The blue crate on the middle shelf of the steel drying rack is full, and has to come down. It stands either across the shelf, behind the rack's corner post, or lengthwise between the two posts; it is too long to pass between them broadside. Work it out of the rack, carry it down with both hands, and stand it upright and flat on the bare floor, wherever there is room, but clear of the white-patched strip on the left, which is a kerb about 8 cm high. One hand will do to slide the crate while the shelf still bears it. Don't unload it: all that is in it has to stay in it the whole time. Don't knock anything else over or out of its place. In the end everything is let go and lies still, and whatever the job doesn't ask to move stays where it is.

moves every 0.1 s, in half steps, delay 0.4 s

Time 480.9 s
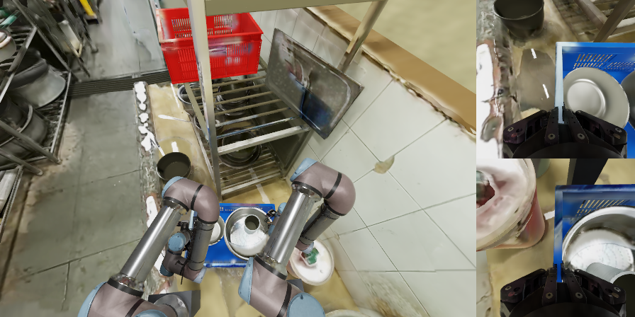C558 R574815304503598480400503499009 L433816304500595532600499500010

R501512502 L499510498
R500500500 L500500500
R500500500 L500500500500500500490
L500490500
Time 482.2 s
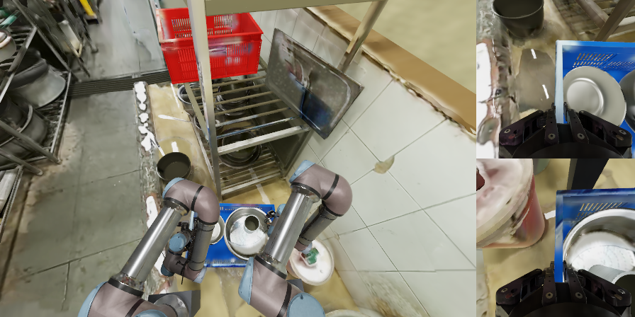C558 R575820304504598480400503499036 L433818305501595532600499501036

R497416499 L503414501
R496392498 L503392501
R496378498 L503376501
R496370498 L502368499
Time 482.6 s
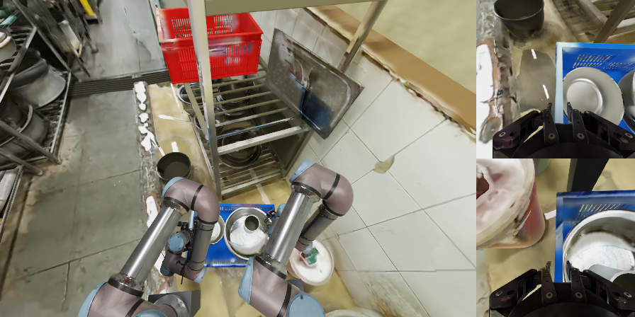C558 R575817304504598480400504499037 L433816304500595532600499501037

R496388498 L502386499
R496408498 L502408499
R495438496 L502438499
R495462496 L502462499
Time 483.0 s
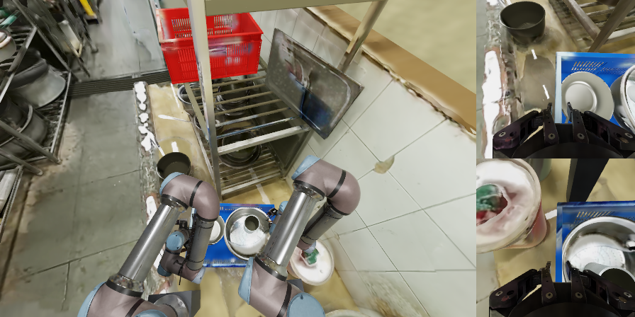C558 R575806304504598480400504499037 L433804305500595532600499501037

R495480496 L502480499
R496490498 L502490499
R496496498 L502494499
R496498498
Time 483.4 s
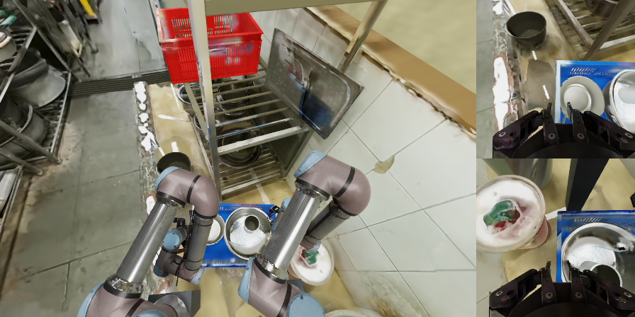C558 R575793304504598480400504499037 L433792305500595533600499501037

hold
hold
hold
hold
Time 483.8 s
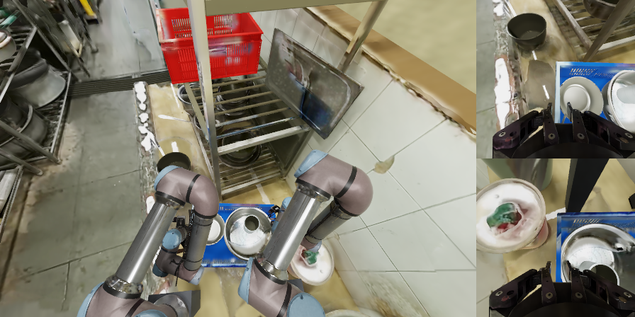C558 R575792304504598480400504499037 L433790305500595533600499501037

hold
hold
hold
hold
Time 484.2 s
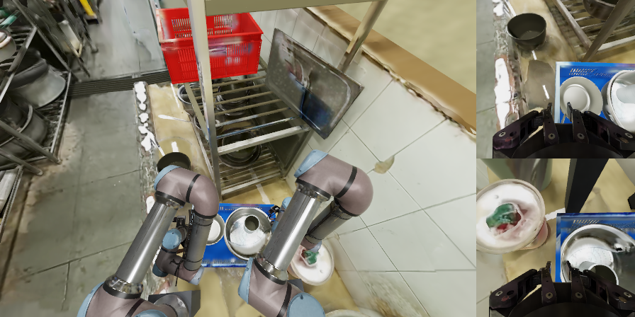C558 R575792303503598480400503499037 L433790304500595532600499501037

hold
hold
hold
hold
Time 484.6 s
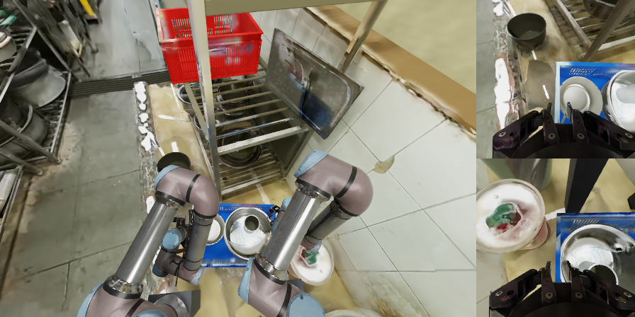C558 R574792303503598480400503499037 L433790304501595532600499501037

hold
hold
hold
hold
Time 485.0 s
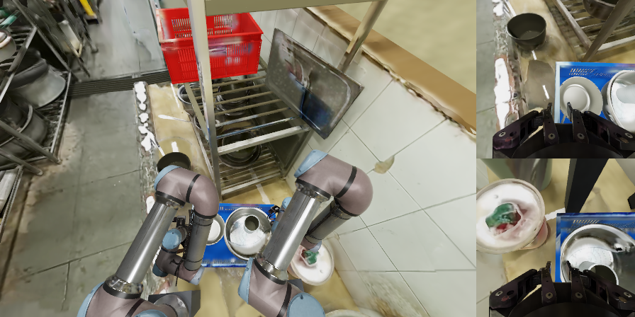C558 R574792303503598480400503499037 L433790305501595532600499501037

done
